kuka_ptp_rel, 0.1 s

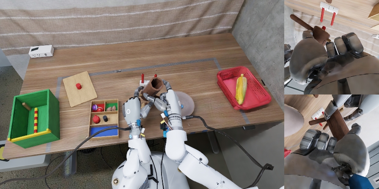R joints -70 -21 -41 -136 -16 -44 -46, 482 -35 219, 72 58 -38, -62 78 0, 83, tips -61 -117 234, -58 -214 234, -20 -142 134, 1 -143 131, 21 -149 124. L joints 72 10 34 -106 49 15 36, 502 -17 157, 69 -57 -46, 72 59 36, 57, tips -71 133 220, -72 204 221, -32 149 122, -11 150 120, 9 156 113. Camera 68 86 850, 53 -10 -84, -18 -98 0

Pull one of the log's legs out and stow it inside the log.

R: PTP_REL {A1 -1.55, A2 -1.28, A3 0.59, A4 -2.25, A5 -0.04, A6 -0.34, A7 0.06}
R: GRIP(85.2)
L: GRIP(14.0)
